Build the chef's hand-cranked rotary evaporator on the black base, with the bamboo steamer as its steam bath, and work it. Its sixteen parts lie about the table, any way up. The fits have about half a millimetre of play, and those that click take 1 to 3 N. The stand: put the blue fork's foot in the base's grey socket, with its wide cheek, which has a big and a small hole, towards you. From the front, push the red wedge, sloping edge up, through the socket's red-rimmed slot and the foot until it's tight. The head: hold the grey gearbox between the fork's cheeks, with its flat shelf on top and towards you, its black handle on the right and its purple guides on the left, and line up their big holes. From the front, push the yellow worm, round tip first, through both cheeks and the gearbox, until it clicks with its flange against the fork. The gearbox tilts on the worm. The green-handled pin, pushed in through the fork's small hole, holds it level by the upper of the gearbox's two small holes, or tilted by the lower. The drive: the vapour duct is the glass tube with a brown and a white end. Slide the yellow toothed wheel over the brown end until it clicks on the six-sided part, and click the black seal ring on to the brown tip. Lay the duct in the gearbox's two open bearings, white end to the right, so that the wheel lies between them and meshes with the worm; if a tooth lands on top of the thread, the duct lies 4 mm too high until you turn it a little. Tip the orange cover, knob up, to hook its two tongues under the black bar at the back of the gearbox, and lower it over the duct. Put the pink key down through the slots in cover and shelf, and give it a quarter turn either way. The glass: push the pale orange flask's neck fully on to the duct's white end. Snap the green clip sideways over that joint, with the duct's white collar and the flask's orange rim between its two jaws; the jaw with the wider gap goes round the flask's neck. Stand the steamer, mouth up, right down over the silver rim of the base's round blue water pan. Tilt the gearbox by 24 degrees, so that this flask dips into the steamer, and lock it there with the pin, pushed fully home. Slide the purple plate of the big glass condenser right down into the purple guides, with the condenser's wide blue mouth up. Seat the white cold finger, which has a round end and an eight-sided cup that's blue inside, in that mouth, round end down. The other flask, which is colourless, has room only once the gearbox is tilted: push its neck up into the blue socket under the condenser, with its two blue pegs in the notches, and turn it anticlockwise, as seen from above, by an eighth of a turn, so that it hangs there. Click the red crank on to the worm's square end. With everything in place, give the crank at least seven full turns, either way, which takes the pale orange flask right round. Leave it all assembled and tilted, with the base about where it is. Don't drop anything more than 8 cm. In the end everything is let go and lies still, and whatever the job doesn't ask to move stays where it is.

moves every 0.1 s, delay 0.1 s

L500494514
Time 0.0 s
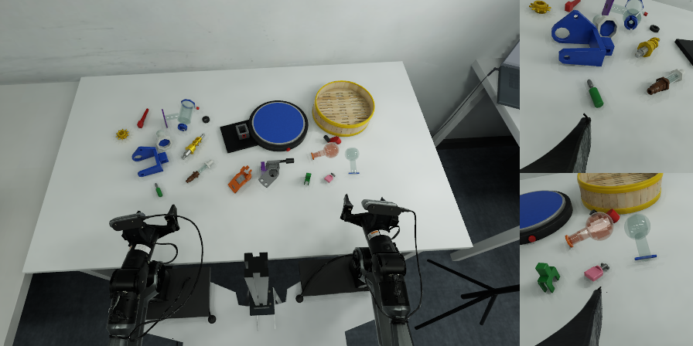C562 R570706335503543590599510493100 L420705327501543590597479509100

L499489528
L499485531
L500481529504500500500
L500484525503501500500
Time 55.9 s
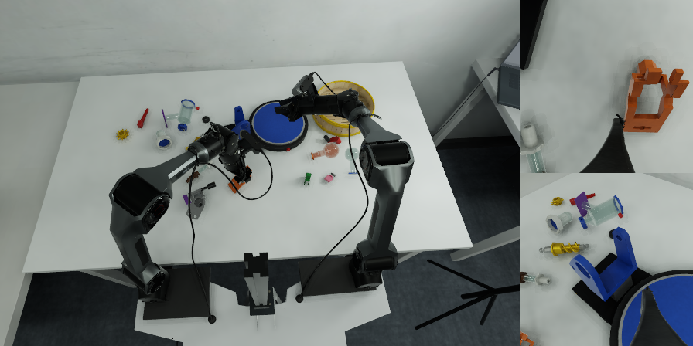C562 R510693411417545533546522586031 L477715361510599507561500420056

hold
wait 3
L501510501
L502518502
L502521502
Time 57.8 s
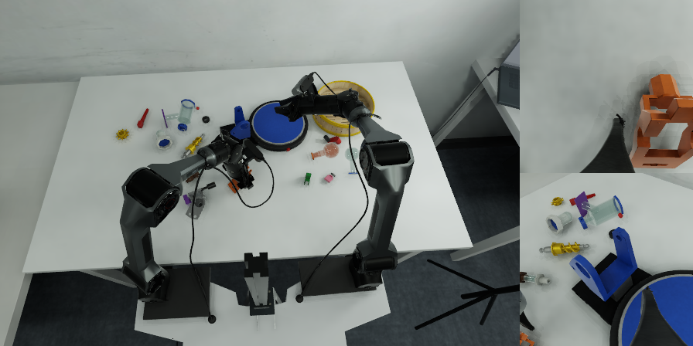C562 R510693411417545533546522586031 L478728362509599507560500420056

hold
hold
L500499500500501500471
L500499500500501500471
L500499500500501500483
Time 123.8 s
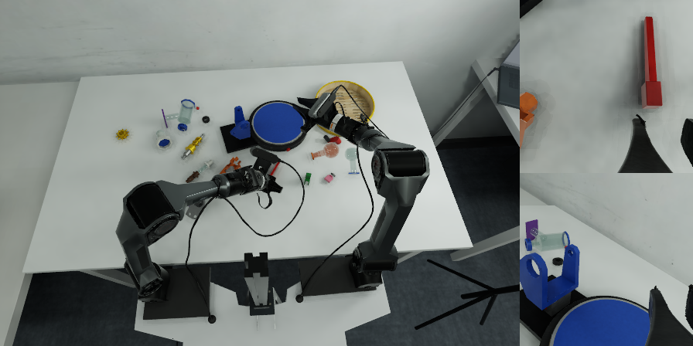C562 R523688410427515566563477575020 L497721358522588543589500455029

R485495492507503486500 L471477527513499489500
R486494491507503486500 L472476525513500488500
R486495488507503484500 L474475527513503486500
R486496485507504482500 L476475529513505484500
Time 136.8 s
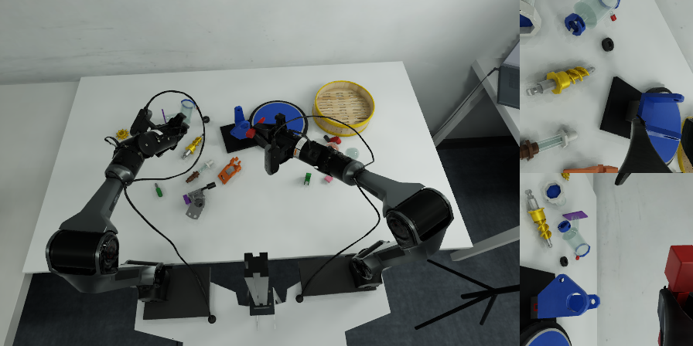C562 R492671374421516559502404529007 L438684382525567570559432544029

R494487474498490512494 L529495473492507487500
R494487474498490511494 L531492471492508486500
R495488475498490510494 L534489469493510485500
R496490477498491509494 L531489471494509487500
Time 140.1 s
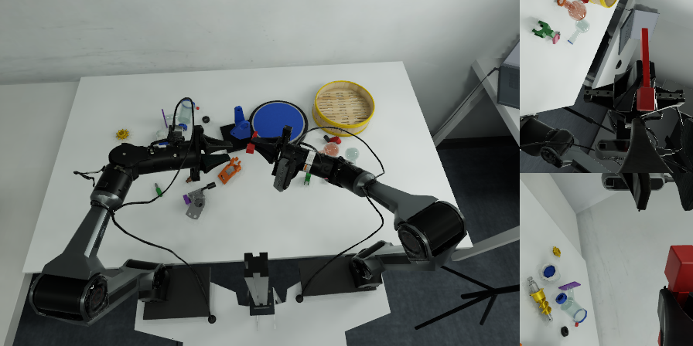C562 R490661356408497538519409537007 L477654345589533531519410540029

L501500498
hold
hold
hold
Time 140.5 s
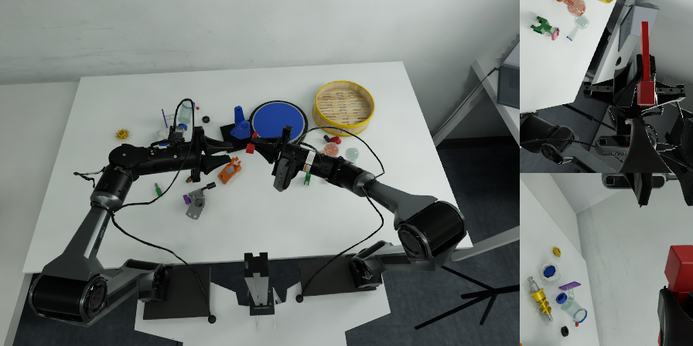C562 R490661356408497538519409538007 L478654344589533531519410539029

L510503502501498500500
L517506503
L519507506502496501500
L516506510502495501500
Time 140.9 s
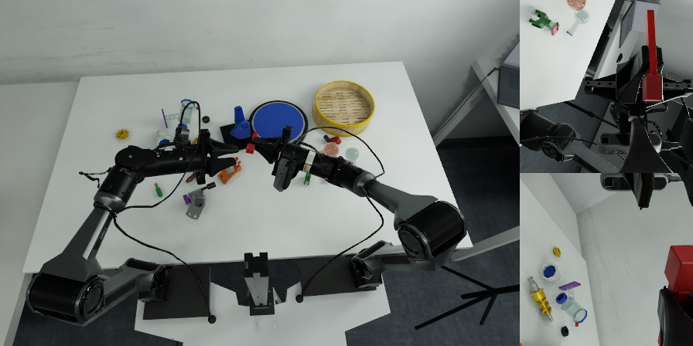C562 R490661356408497538519409538007 L482655343590532530520410538029

L513507511501496501500
L510507511500497500500
L508506510
L508506509
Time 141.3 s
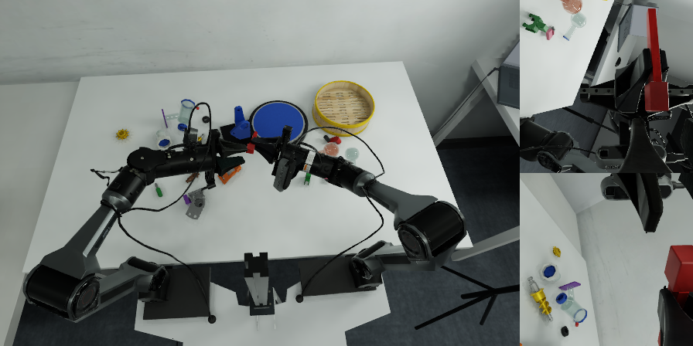C562 R490661356408497538519409538007 L486656345589532532519409537029

L505505508
L505504508
L506504508
L505504508
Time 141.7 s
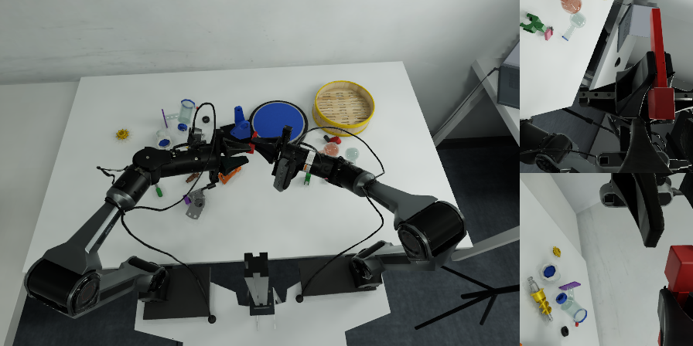C562 R490661356408497538519409538007 L489658345589532532519409537029

L503502508
L501501507
L500500506
L500500506
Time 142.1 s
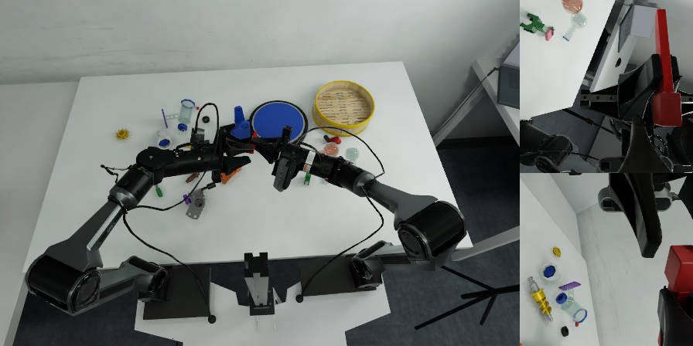C562 R490661356408497538519409538007 L489658346589532532519409538029

L500500506
L500500505
L500499503
hold
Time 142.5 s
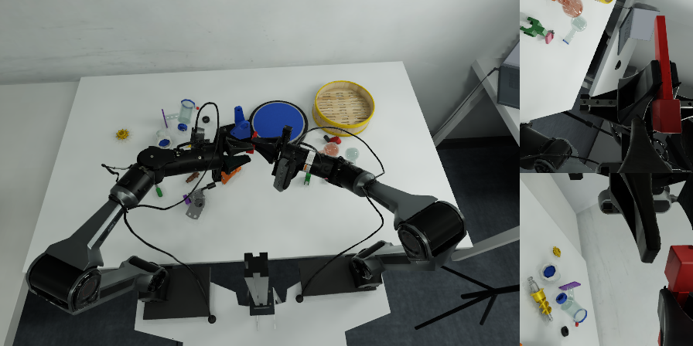C562 R490661356408497538519409538007 L489658347589532533519409538029

hold
hold
hold
hold
L500500500500500500471
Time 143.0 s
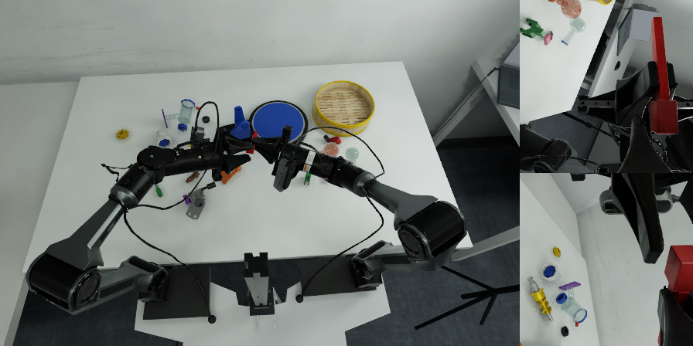C562 R490661356408497538519409538007 L489658347589532533519409538029

L500500500500500500471
L500500500500500500484
L500501500500500500488
L500501500500500500488
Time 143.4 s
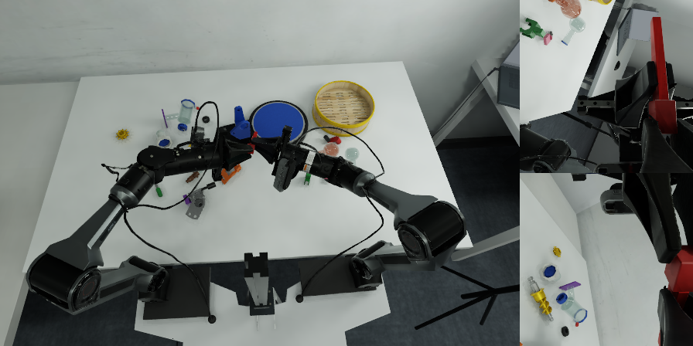C562 R490661356408497538518409538007 L489658347589532533519409538013

L500501500500500500488
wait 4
R500500500500500500514
R500500500500500500514
R500500500500500500511
hold
hold
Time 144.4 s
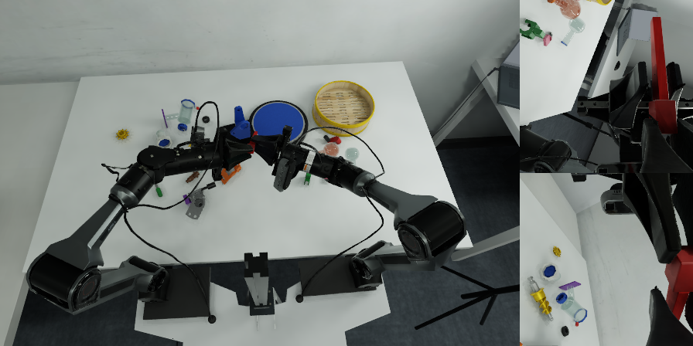C562 R490661356408497538518409538020 L489658347589532534519409537013

hold
R504500498
R508501495
R515501492
R518499490
R517497489
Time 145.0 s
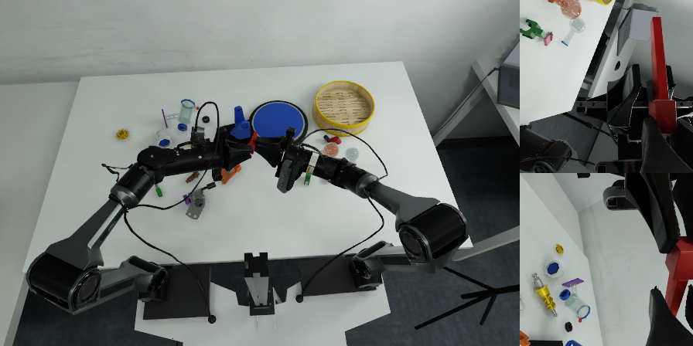C562 R493663355408498538518410539020 L489658347589532534519409537013

R511497492
R509497493
R509497494
R509497494
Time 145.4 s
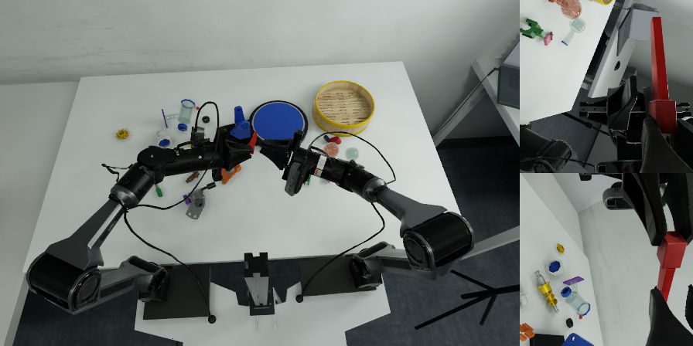C562 R497663353408497538519410539020 L489658347589532534519409537013

R509497494
R509498494
R509498494
R507498494
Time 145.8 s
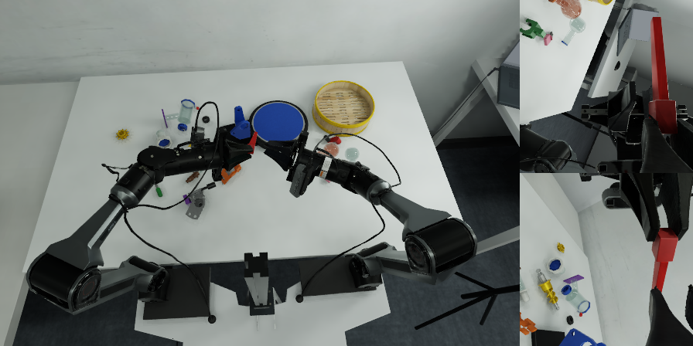C562 R500663352408497538519410539020 L489658347589532534519409537013

R504497496
R502497497
R501497498
R501497498
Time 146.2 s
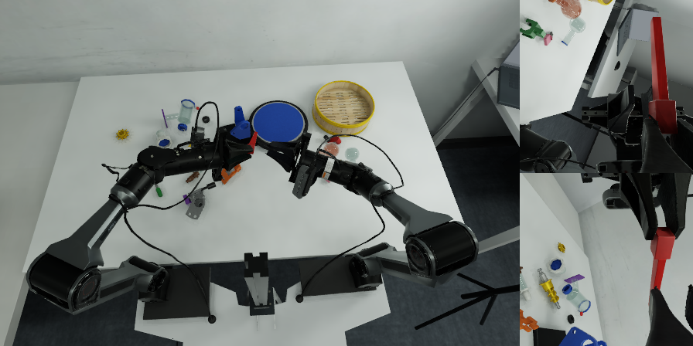C562 R501663352408497538519410539020 L489658347589532534519409537013

R501497498
R501498498
hold
hold
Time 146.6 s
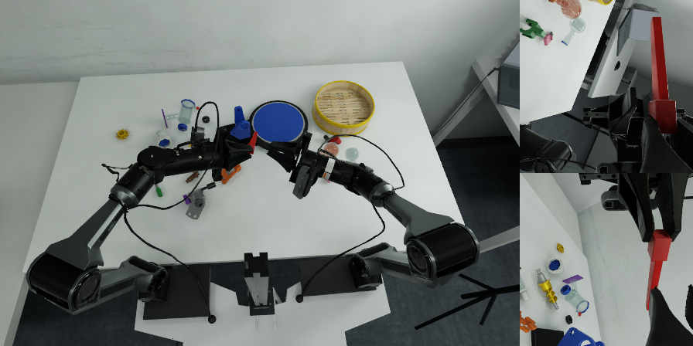C562 R501662351408497538519409538020 L489658347589532534519409537013

hold
hold
R502504511496503500500 L504487500503500499490
R505508522493505500500 L507475501506499497490
R508513532489507499500 L509462501509499495490
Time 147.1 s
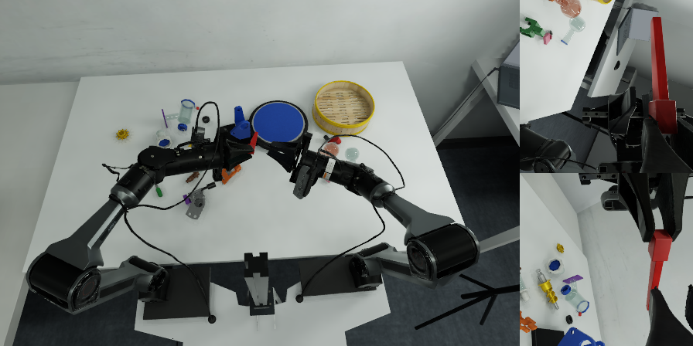C562 R502662352408497538519410539020 L490657347589531533518409537013

R510516540487509499500 L509454500512498494490
R510518541486510499500 L509450499513498493490
R507514530490507499500 L505463499510498495490
R508515530490507499500 L504462498509498494490
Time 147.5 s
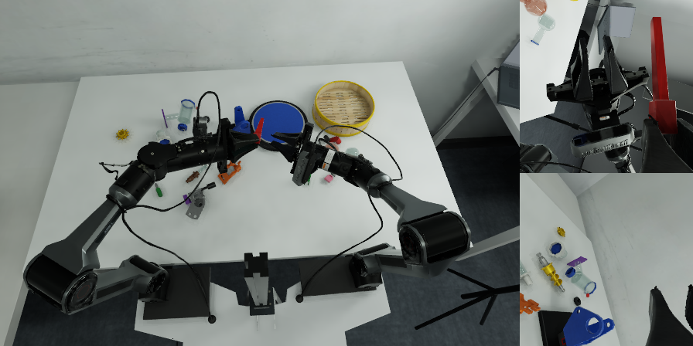C562 R504667363412504547523416549020 L494644348590522538512404526013

R510516533489508500500 L504458496509499493490
R512519538488509500500 L505450494510499492490
R509516528491507500500 L502461495508499494490
R511517529490508500500 L505475498506499498490
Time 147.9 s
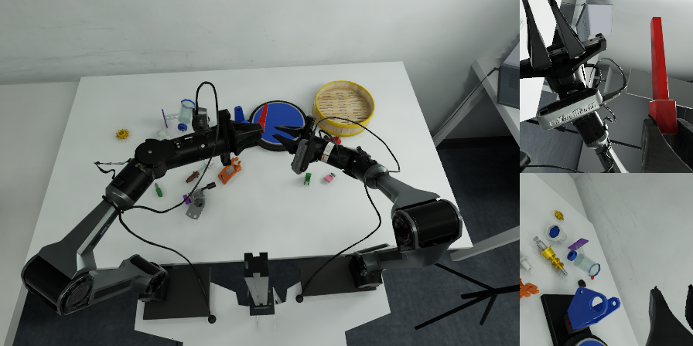C562 R506671371415508552526421556020 L496634347591514540507402520013

R514519533489509500500 L509487500506499503490
R516520537488510501500 L511492502506500505490
R517522536488511501500 L512510507503500509490
R517522534488510501500 L511526511500500513490
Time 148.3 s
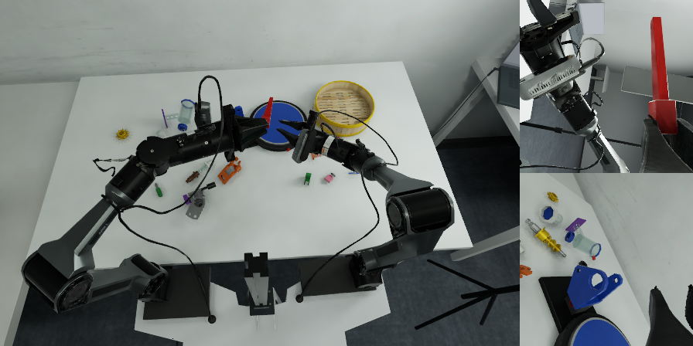C562 R510676380419514557531428562020 L499630346591514540509402515013

R518522533488510501500 L511537513499500515490
R518520531489510502500 L509540514499500516490
R516520528490509501500 L507541513499501517490
R515519525491508501500 L506538512499501516490
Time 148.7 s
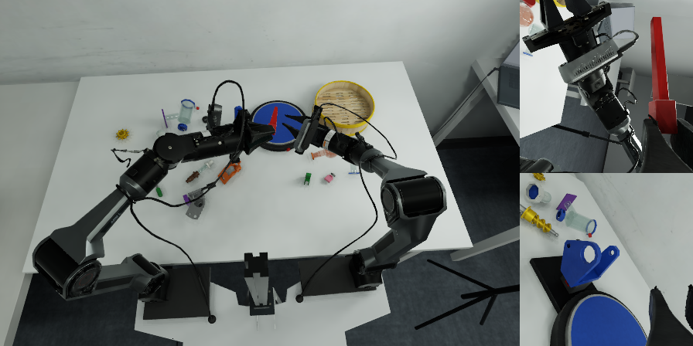C562 R515683390426522563539437567020 L502644351587532538526406520013

R514517522493508501500 L504539511499501517490
R513515520494507501500 L503540510499501517490
R511513517494506501500 L502539510499501517490
R510511516495505501500 L501539510500501517490
